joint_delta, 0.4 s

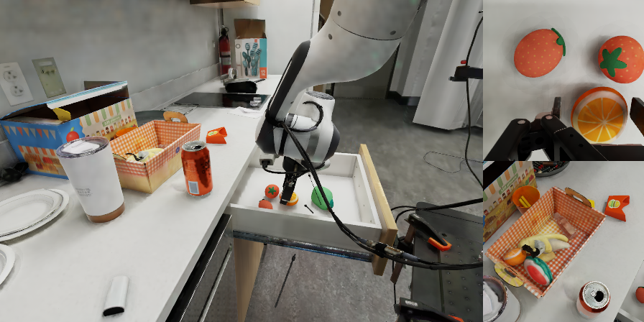R joints 26 40 -29 -125 74 166 96, 550 -119 69, 23 -6 -97, 28 -95 13, 71. Camera 301 501 547, 49 -73 -47, -84 -54 -3

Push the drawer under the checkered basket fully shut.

R505498492498493491508503
